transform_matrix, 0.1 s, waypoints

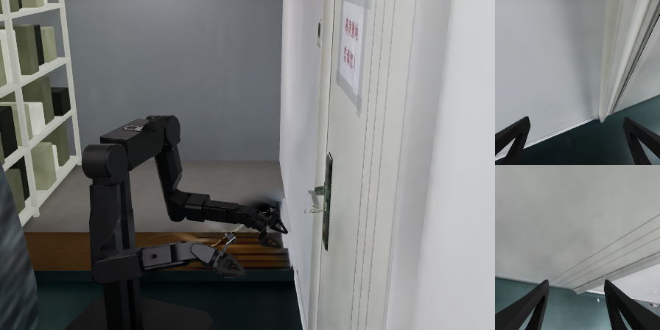R 603 -181 799, 96 -3 -28, 17 -72 67, 59. L 602 284 697, 84 10 -53, 1 -99 -16, 99. Camera 1158 -1662 1759, -32 88 -34, 94 34 0
right matrix: 0.224 0.170 0.960 0.603 0.691 -0.722 -0.033 -0.181 0.687 0.671 -0.279 0.799; gripper: 0.059
left matrix: 0.541 0.014 0.841 0.602 -0.125 -0.987 0.097 0.284 0.832 -0.157 -0.532 0.697; gripper: 0.099

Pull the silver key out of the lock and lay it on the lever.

right matrix: -0.042 0.152 0.988 0.618 0.888 -0.448 0.106 -0.119 0.459 0.881 -0.116 0.874; gripper: 0.061
left matrix: 0.541 0.013 0.841 0.604 -0.125 -0.987 0.096 0.285 0.832 -0.157 -0.532 0.699
